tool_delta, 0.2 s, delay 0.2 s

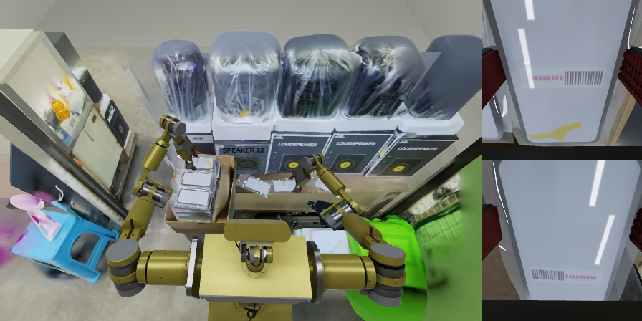R 296 1422 706, -25 97 6, 5 7 -100, 81. L -271 1162 719, 19 98 0, 2 -1 100, 74. Camera 1432, -2 85 53, 100 2 0

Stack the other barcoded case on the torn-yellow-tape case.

R499499500499499499502 L500500503500500500489
